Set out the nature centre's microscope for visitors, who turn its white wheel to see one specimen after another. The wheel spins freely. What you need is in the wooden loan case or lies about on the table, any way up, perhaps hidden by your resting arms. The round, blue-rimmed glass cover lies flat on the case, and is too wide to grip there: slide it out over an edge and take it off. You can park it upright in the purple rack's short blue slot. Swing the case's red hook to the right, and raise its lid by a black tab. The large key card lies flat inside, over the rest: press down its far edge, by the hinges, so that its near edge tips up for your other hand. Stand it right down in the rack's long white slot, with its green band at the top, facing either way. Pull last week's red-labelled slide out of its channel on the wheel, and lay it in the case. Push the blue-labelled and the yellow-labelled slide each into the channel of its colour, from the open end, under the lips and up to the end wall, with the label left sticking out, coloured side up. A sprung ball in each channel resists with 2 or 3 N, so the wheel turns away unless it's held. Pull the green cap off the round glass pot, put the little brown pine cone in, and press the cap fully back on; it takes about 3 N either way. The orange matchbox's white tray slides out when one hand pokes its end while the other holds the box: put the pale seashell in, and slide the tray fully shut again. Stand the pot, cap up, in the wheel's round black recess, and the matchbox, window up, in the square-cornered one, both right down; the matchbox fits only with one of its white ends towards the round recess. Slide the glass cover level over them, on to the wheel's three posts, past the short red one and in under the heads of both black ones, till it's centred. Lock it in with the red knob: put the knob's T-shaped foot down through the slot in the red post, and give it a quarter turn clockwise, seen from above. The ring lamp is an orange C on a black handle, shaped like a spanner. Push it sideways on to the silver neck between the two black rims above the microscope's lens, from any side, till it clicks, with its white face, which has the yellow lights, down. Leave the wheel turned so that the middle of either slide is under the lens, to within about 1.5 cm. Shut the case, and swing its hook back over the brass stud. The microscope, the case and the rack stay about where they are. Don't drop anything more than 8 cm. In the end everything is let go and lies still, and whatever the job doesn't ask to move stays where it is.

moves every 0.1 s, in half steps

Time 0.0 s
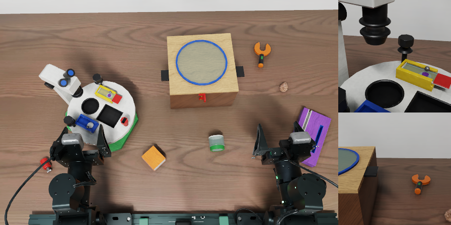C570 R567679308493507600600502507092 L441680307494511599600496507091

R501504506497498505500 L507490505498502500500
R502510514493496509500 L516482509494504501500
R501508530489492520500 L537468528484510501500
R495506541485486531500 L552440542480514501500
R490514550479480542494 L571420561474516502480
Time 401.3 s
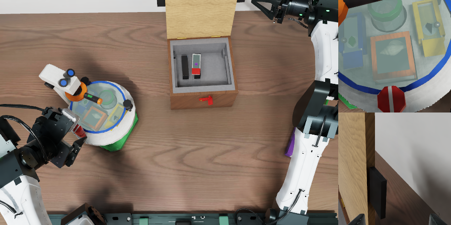C570 R557667400410515542543514589040 L436676304529572563581516444075

R492510503
R496490501
R500484500
R500488500
R500492500
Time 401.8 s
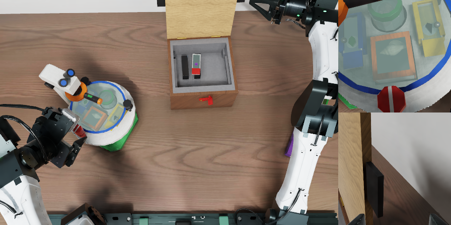C570 R557667400410514541543514589040 L436676304529572563581516444075

R500496498
R500496498
R500496498
R500496498
R500496498
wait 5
R504494497 L517490503
R505488495502500498500 L532480509502502498500
R492474491503498495500 L566462517503502493500
R478454492509496494500 L594446524504500489500
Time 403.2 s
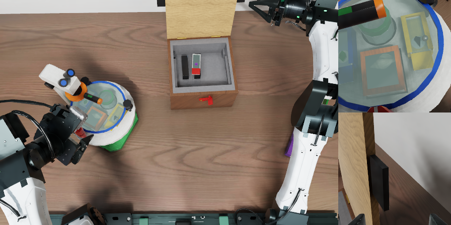C570 R556669399410516540543519588040 L441674305532572562579516441075

R463464496511498494500 L611458521500494486490
R451492496506498497500 L611482517493486481490
R446504493 L609508518488478480483
R450502494494504499500 L605530520485472482488
R465494496494506499500 L602556517485466484482
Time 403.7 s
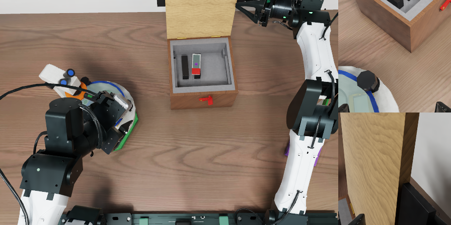C570 R545668398409516538540513591040 L472667311543564564576513436052

R480486499496506501500 L596570518487460486487
R493482495501504496500 L592594517490454488480
R498484490505502493500 L588606517494448489485
R508484478519498482494 L580620517499442492479
R515482469532494474494 L572626518503438493486
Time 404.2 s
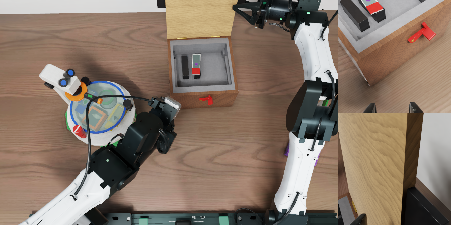C570 R544668395410521539542513590036 L501682315540559570586504448019

R516480461543490468495 L573614524510434490485
R514478461553488465500 L576598530516430487491
R513480457557486464500 L574588530518428489491
R512482453559486465500 L577570535524426488500
R512486449560484469500 L571540536530432485500
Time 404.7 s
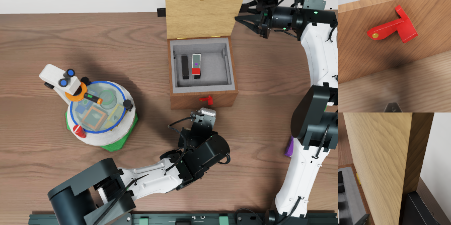C570 R545669386412530538534483592033 L523706320515553583598504480000

R511490445558482472500 L560526532530438485500
R511496445559482476500 L534506522526450487500
R513500447557482478500 L519496515522462488500
R515508447555484478500 L503488506517476491500
R517512446555482480500 L496490503513484496500
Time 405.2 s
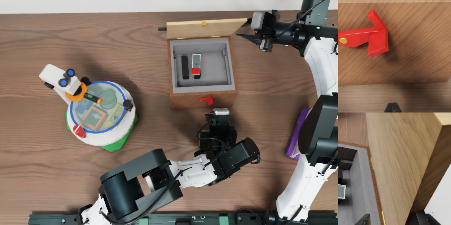C570 R546671375413531538518449584033 L531709324498544590600498503000

R517520446553484479500 L495494497510490500500
R519524448551484477500 L497498494507494503500
R519540448544492470508 L497500494505496503500
R521552448539500465508 L499500494505496503500
R517566455524508461512 L499500496
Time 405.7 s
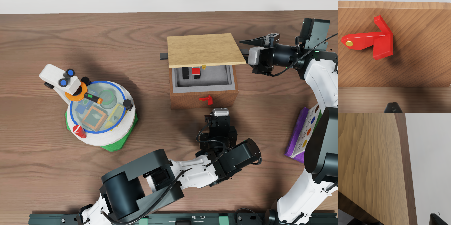C570 R547678364415534540503428569041 L530709324496542591600498506000

R514574463512514461508
R515572479504518465510
R516568487499520468507
R515562493495518472509
R515556495494518477506
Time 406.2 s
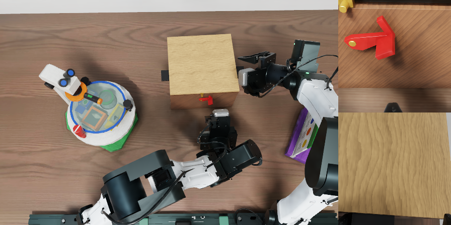C570 R549695358429551549493426567059 L530709324494541591600499507000

R519532503497514484500
R522512508499510492500
R530500507501508496500
R537496504
R547496500
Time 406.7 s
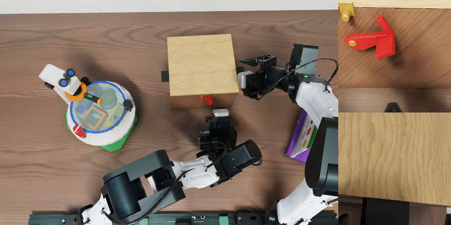C570 R552698357434555551492428568060 L530709324494541591600499507000

R550494497
R540490499
R527486501
R517484505506498501500
R511484506
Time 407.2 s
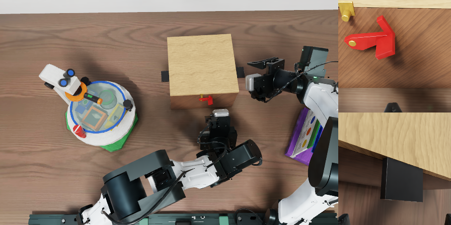C570 R558699356435556551492428569060 L530709324494541591600499507000

R512484508
R512484508
R512484508
R508484511
R503488508
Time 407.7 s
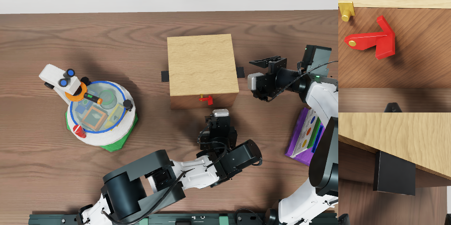C570 R559697357434555552492427568060 L530709324494541591600499507000

R503494504
hold
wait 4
L489512506498500502500
L479522510497500505500
L475530522497500507500
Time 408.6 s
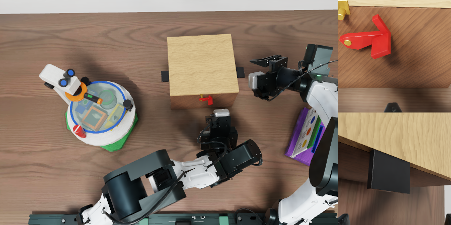C570 R559697357434555552492427567060 L531709324496540591600497506000

L471538531495500509500
L470534548496500511500
L477524555497500509500
L484498549499502506500
L491476544500502502500
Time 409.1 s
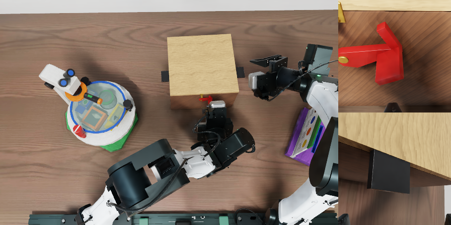C570 R559697357434555552492427567060 L529713332495541591600499506000

L500454533
L502440522
L487440508502500500500
L472434503502498500500
L460434505
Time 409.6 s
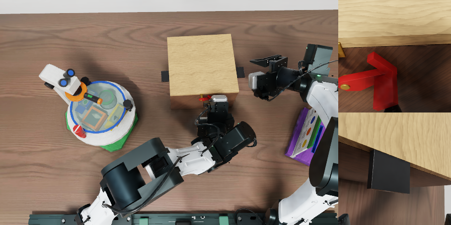C570 R559697357434555552492427567060 L529709334495543590600503504000

L448440505
L454456506
L465468508504496499500
L484474501504498499500
L493472495506498497500
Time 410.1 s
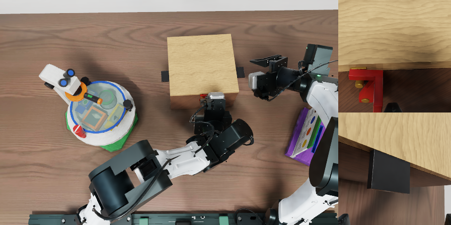C570 R559697357434555552492427567060 L526703333496543590600501504000

L498472486506498497500
L499472482504496497500
L501470482506496497500
L502464489507494493500
L498460498508494490500
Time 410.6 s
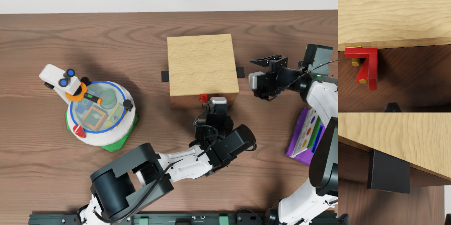C570 R559697357434555552492427567060 L527705330496544590600505503000

L496460503508494490500
L497462505509494492500
L497462505509494492500
L497462505509494492500
L496464503509496492500
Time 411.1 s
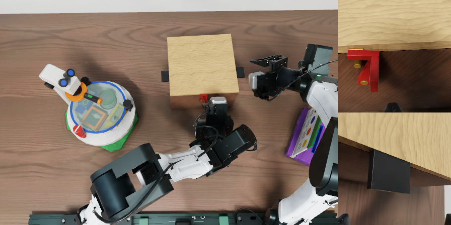C570 R559697357434555552492427567060 L527704330495543590600503504000

L496466503507496493500
L496474503505498495500
L498488500
hold
hold
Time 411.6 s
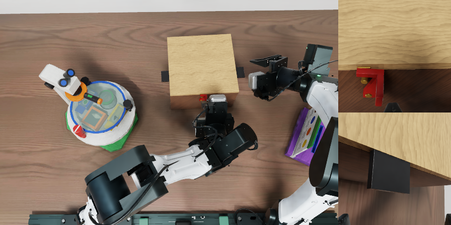C570 R559697357434555552492427567060 L527699331495541591600500506000

L500504500
L500504500
L498504498
L498506498
L498506498
L498506498
